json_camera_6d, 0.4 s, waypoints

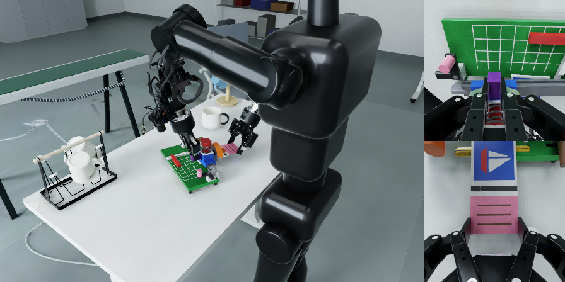R 87 29 1250, -43 86 27, -44 -46 77, 70. L -58 48 1096, 26 79 55, -46 -40 79, 16. Camera 704, 0 -86 -52
{"right": {"position": [0.087, 0.029, 1.250], "rotation": [-0.789, -0.216, -0.576, -0.440, -0.456, 0.773], "gripper": 0.070}, "left": {"position": [-0.058, 0.048, 1.096], "rotation": [-0.847, 0.463, -0.262, -0.463, -0.399, 0.792], "gripper": 0.016}}

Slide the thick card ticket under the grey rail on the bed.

{"right": {"position": [0.076, 0.030, 1.246], "rotation": [-0.788, -0.213, -0.577, -0.441, -0.460, 0.771], "gripper": 0.029}, "left": {"position": [-0.057, 0.048, 1.097], "rotation": [-0.846, 0.463, -0.263, -0.464, -0.399, 0.791], "gripper": 0.000}}
